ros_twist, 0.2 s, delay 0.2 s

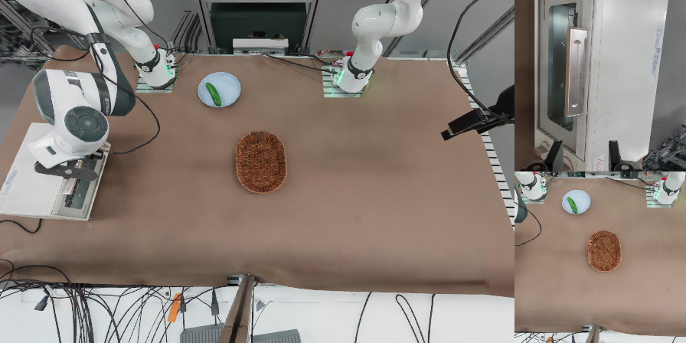R 583 -53 318, -10 -72 -68, 2 -69 72, 38. Camera 843 543 923, -32 -1 -95, 0 100 0

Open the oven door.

twist: {linear: {x: 0.022, y: -0.015, z: -0.125}, angular: {x: -0.59, y: -0.02, z: 0.04}}
gripper: {position: 0.038}
